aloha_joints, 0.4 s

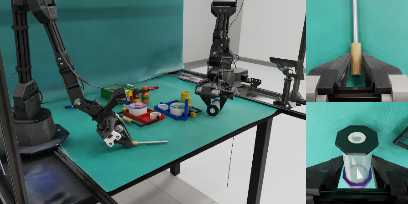R joints 33 19 21 3 65 7, -187 -201 33, 11 -24 -96, 91 41 0, 38. L joints -45 4 71 -20 -30 9, -186 231 17, -36 -61 -71, -85 52 -2, 14. Camera -876 703 463, 72 -60 -35, -64 -77 0
[-0.783, 0.076, 1.232, -0.353, -0.529, 0.156, 0.22, 0.576, 0.331, 0.369, 0.048, 1.140, 0.130, 0.58]

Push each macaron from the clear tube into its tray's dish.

[-0.783, 0.076, 1.232, -0.353, -0.530, 0.155, 0.00, 0.578, 0.332, 0.372, 0.051, 1.140, 0.128, 0.46]
